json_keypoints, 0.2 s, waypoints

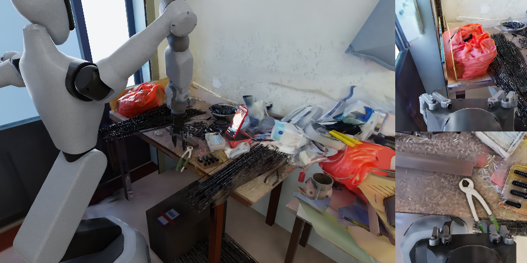R 322 -301 34, -1 0 -100, -15 -99 0, 57. L 300 437 220, 74 -33 -58, -40 -92 1, 90. Camera -518 -931 681, 75 47 -47, 53 -85 0
{"right": {"points": [322.8, -301.1, 153.8, 327.7, -262.8, 33.8, 316.0, -339.1, 33.8]}, "left": {"points": [210.5, 476.9, 289.5, 277.9, 387.1, 220.2, 321.6, 487.8, 219.1]}}

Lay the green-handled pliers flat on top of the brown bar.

{"right": {"points": [323.8, -307.9, 153.2, 324.0, -268.6, 33.3, 322.0, -346.5, 33.1]}}
